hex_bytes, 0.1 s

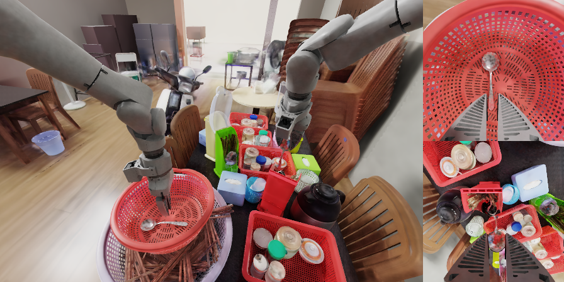R 289 393 525, 20 94 28, -80 0 60, 35. L -153 548 346, 3 99 -10, 0 10 99, 21. Base. Camera 746, 0 58 81, 100 -1 0

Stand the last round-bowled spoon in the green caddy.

8147EB7FE800800800FFF8008058088028117FFD40800800800
